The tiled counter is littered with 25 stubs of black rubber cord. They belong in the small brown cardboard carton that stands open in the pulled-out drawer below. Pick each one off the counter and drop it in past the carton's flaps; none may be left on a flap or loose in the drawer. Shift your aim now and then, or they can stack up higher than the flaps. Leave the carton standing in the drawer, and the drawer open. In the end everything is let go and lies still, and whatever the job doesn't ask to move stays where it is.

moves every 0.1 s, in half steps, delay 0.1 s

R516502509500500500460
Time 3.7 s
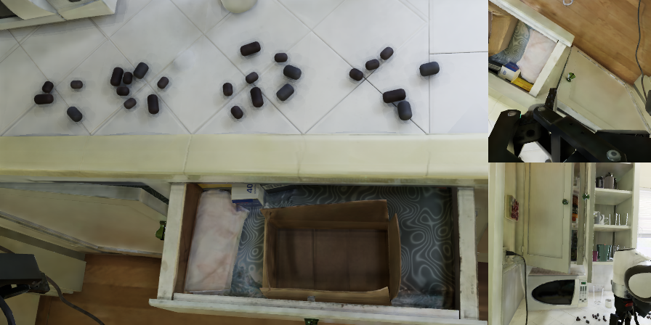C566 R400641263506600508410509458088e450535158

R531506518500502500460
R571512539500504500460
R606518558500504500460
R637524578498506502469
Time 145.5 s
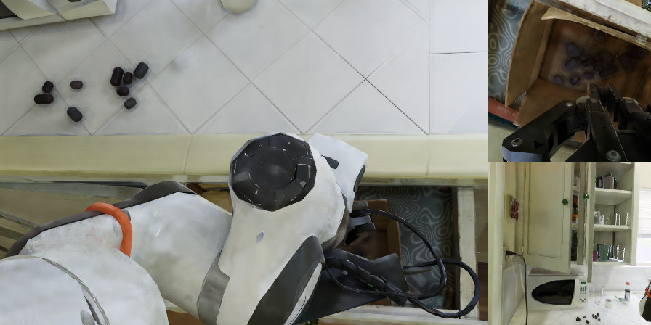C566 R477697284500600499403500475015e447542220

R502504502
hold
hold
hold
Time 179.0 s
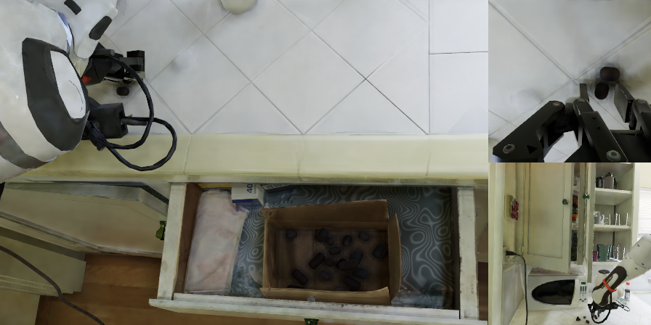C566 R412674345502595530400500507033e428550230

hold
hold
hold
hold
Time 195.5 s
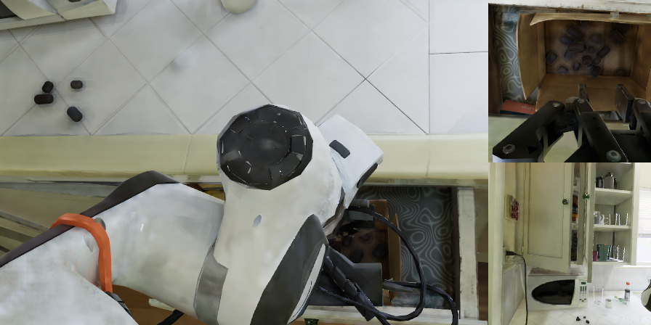C566 R476682287497600503400497504034e449537207

R402372584519454520500
R380424605521448522500
R367466619523444521500
R354498617527442519500
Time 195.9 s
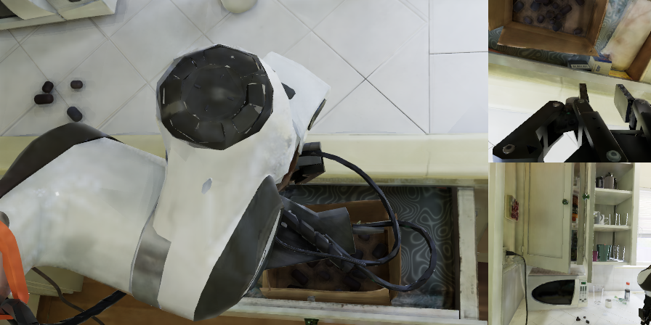C566 R461661299484598514403486482034e449533194

R350514614528440516500
R344522609531442511500
R343522604535446510500
R338522599539450508500
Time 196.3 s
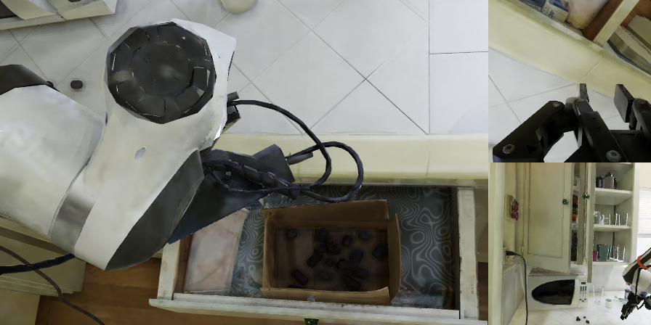C566 R435659312467592522414481452034e445534201

R337520593538454506500
R340528590536460504500
R342534589533464503500
R369550583525474501500
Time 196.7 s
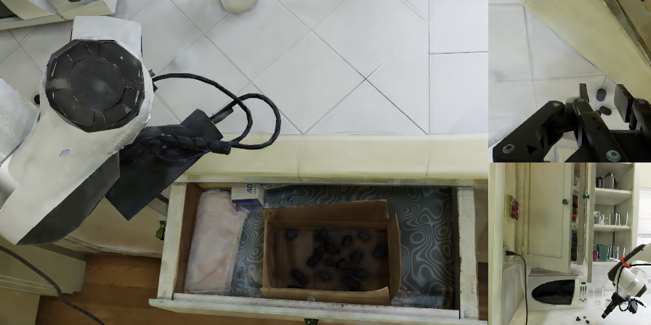C566 R409659322455584530429487431034e438537209

R394564575520480497500
R430572563511488495500
R455574553507494496500
R473564543503498495500
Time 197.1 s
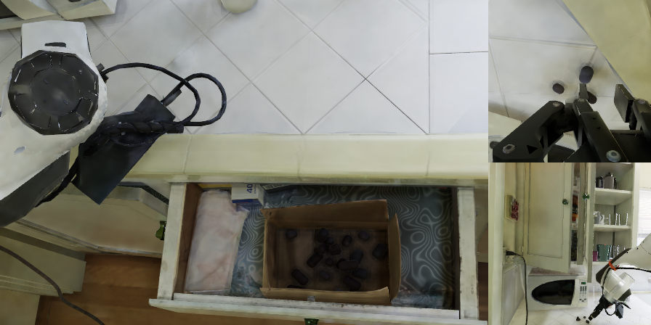C566 R393665328451581533436492423034e432542217

R481554535
R488540529
R491528525
R495520522
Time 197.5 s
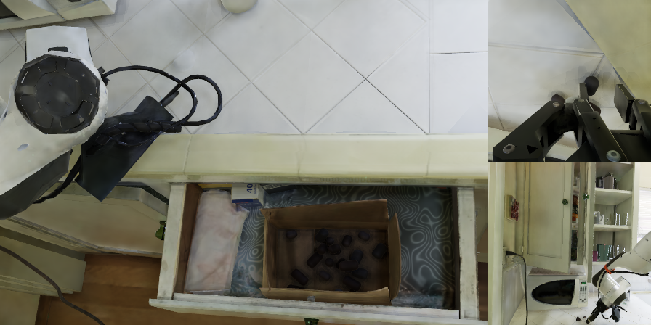C566 R391670330451581533436493423034e430545222

R497518521
R496516519
R496518519
R496518517
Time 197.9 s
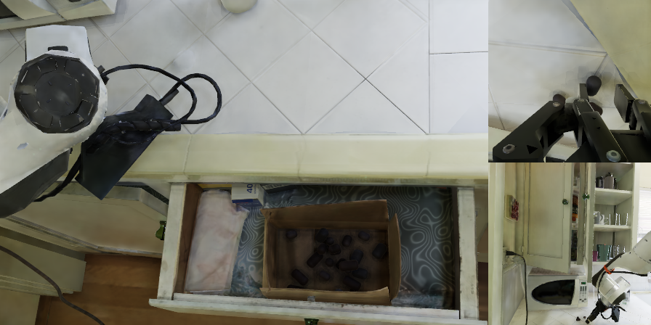C566 R390671331452581533436493423034e430545223

R497516513
R500510508
R501502504
hold
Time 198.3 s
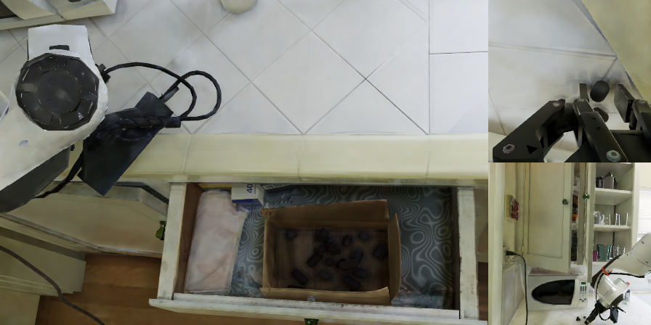C566 R390673333453581533436495423034e429547225

R502496498
R501496496
R501496496
R501496496
R501496496
R501496496
R501496496
R501496496
R501496496
R501496496
R501496496
R501498496
R501498496
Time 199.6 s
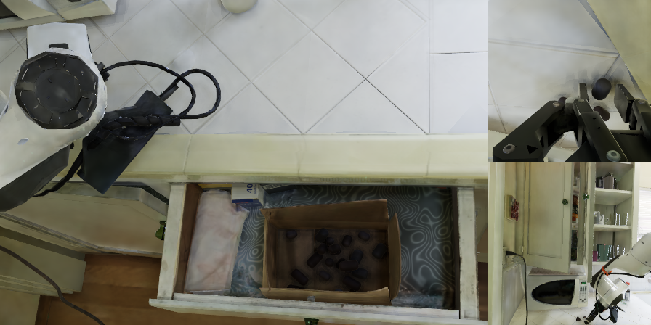C566 R390673334453581534436495423034e429547225

R501500496
hold
hold
hold
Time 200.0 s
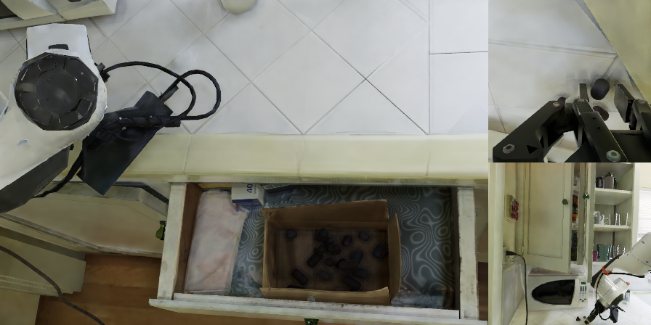C566 R390673333453581534436495423034e429547225

hold
hold
R500500500500500502467
R500500500500500502467
R500500500500500502471
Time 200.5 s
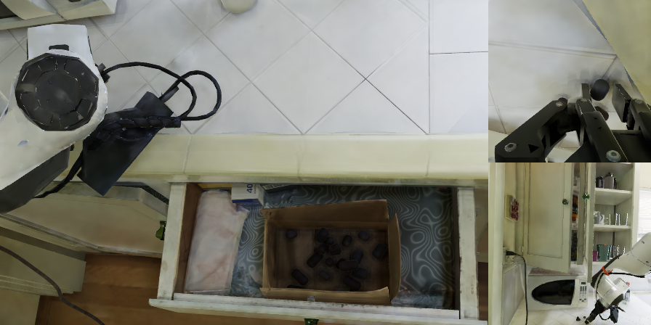C566 R390673333452581534436495423024e429547225

R498498500500498500481
R503486497500498500485
R507474494500498500485
R541452480500500498485
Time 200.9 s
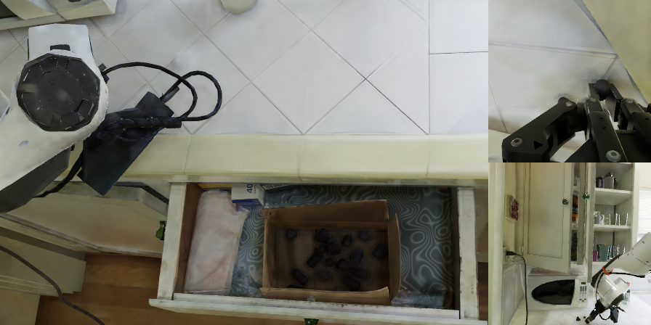C566 R390672333452581534436495423015e430546224

R572436467495500497490
R623438462488506494490
R655446460480512494490
R679464465475516491490
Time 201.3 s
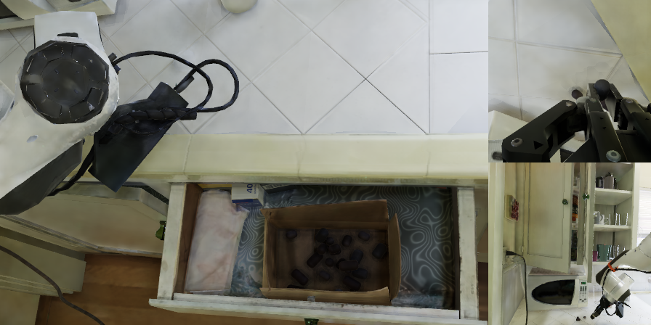C566 R401665332455583534435497424015e434542219

R684482468471520490490
R681496465468524487490
R678504461466526485490
R670506447465528481490
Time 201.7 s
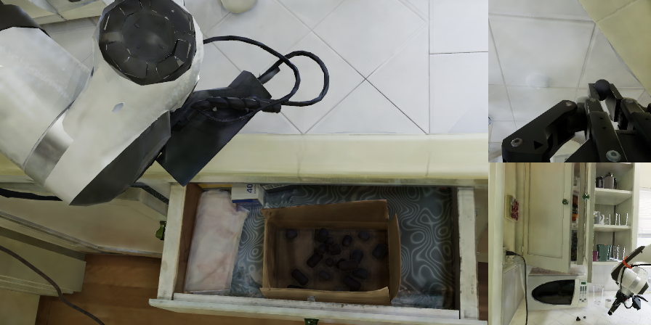C566 R431661328463589528428493431015e441539213

R665504434467528481490
R653502408466530479490
R640500384468532478490
R625502363470532478490
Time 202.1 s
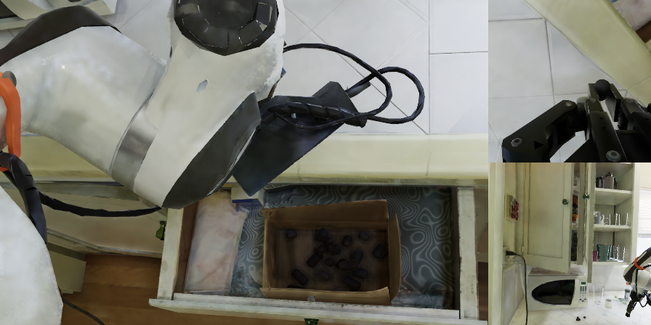C566 R457663318476595518419491442015e446537210

R613504349473532480490
R601534350475530479490
R592562356477530481490
R573606387481526480490
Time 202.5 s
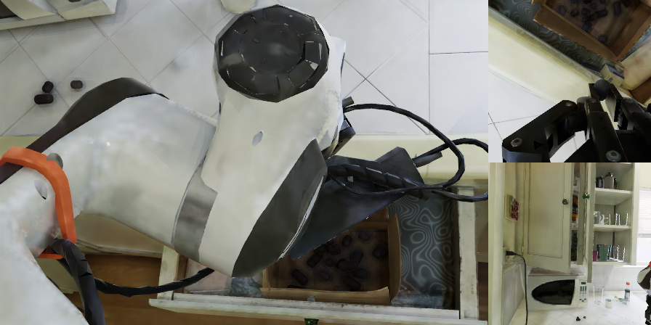C566 R475666298489599507411493454015e450535202

R557640419485524479490
R537650455490518482490
R529654481493514485490
R521628501493510489490
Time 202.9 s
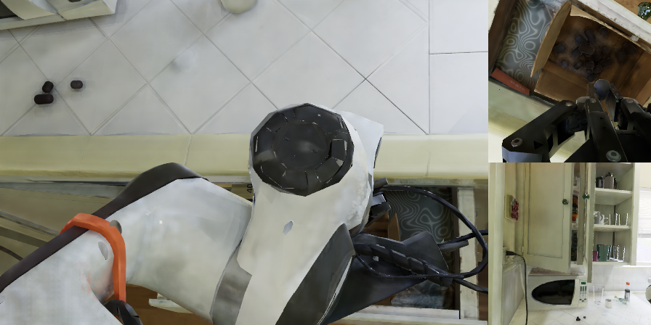C566 R481683283496600502407497464015e450536206

R519602512496504493490
R520564518499502494490
R522532524
R522514524
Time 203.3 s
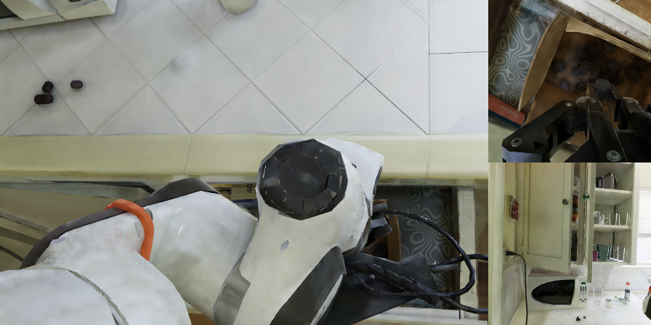C566 R482697281498600499406498466015e449542219

R517504523
R515504519
R512504518
R511506514
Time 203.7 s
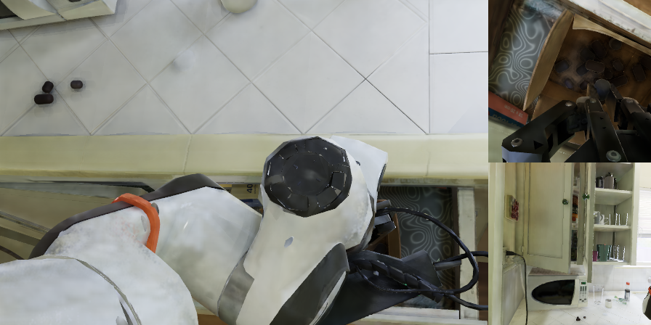C566 R483697283499600500406499467015e449542220

R509508510
R505508505
R502506502
hold
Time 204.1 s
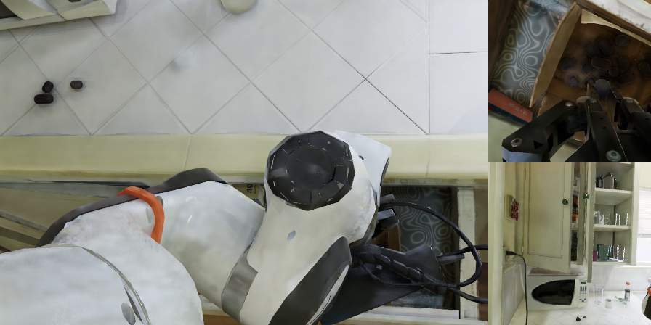C566 R484698284500600500406500467015e449543222

hold
R500496500
R500496500
R500496498
R498496498
R498496498
R498496498
R498496498
R498496498
R498496498
R498496498
R498496498
R498498498
R497498497
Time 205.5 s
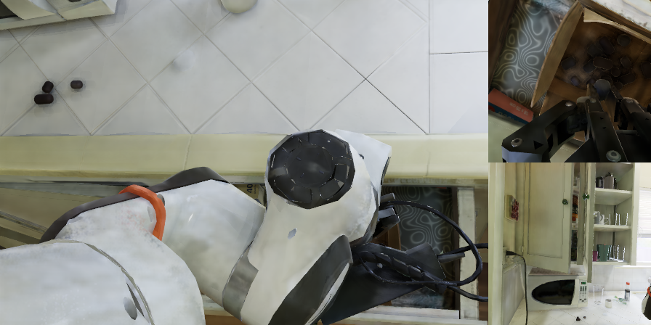C566 R484698285500600500406500467015e449544222

R499500496
R499500494
R499500494
R499500496
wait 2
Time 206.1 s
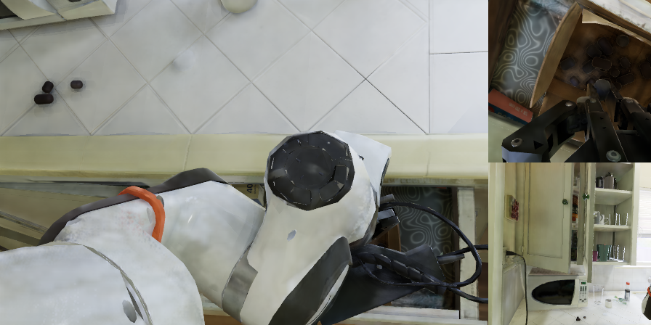C566 R484698284500600500406500467015e449543222

hold
R500500500498500500518
R500500500498500500518
R500480500498500500517
R500460500498500500508
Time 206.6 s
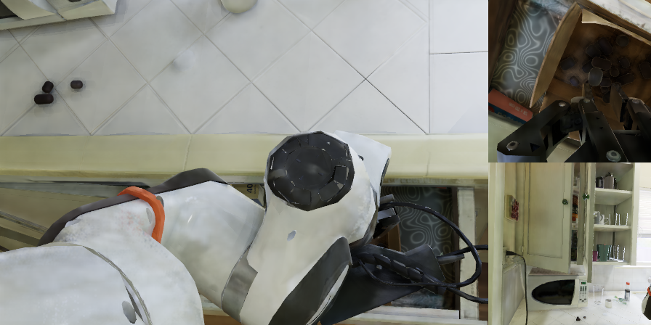C566 R484698284500600500406500467029e449543221

R497414503498496502500
R491372506499492504500
R471340525502484510500
R454322543504476516500
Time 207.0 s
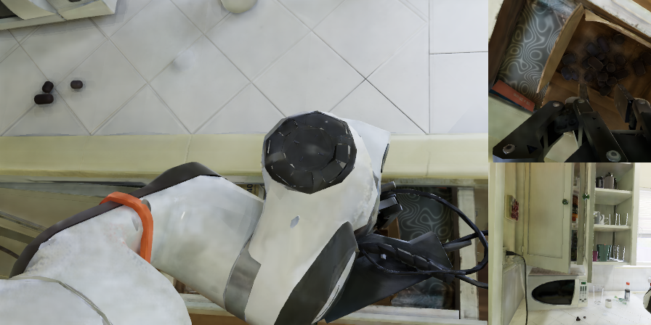C566 R484688285499600499408498462033e450539213

R427344576505466521500
R408374601505458523500
R393428625508450525500
R381474642508446527500
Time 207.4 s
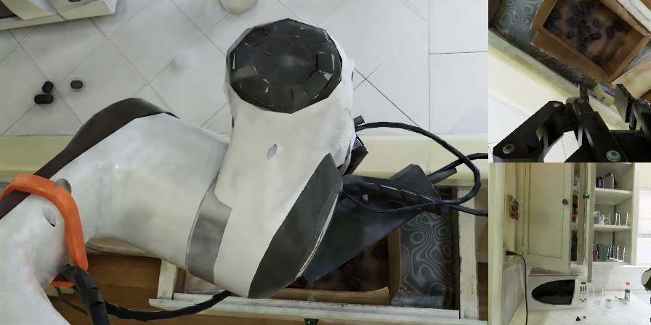C566 R474664295487599503416491447033e450534200

R371506646510442526500
R367524647510440526500
R359532639514440527500
R351530630516440527500
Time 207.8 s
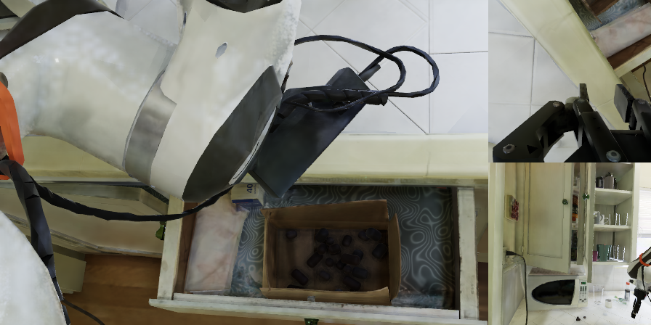C566 R453659313471595506437485424033e447537208

R343526620521442528500
R337522611523444528500
R333520604522450526500
R332520600522454526500
